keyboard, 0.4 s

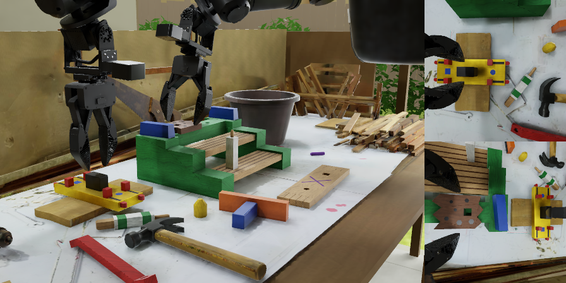R -76 230 1142, -18 95 -25, -81 -1 58, 81. L -232 266 915, 1 100 0, -57 1 -82, 40. Camera 351, 0 23 97, 100 0 0

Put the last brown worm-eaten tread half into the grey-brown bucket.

R> f1 w1
